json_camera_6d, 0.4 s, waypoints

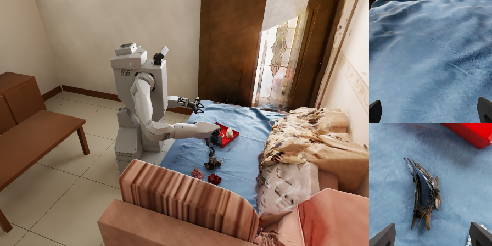R 225 175 1882, 4 60 80, 99 8 -10, 71. L 178 -131 2366, 93 35 8, -15 58 -80, 89. Base. Camera 1302, 0 -83 -56
{"right": {"position": [0.225, 0.175, 1.882], "rotation": [0.121, -0.800, 0.588, 0.992, 0.075, -0.102], "gripper": 0.071}, "left": {"position": [0.178, -0.131, 2.366], "rotation": [0.329, -0.736, -0.591, -0.147, 0.579, -0.802], "gripper": 0.089}, "base": [0.000, 0.000, 0.000]}

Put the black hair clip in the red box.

{"right": {"position": [0.219, 0.182, 1.876], "rotation": [0.127, -0.801, 0.586, 0.991, 0.077, -0.110], "gripper": 0.071}, "left": {"position": [0.178, -0.131, 2.366], "rotation": [0.329, -0.736, -0.591, -0.147, 0.579, -0.802], "gripper": 0.089}, "base": [0.000, 0.000, 0.001]}
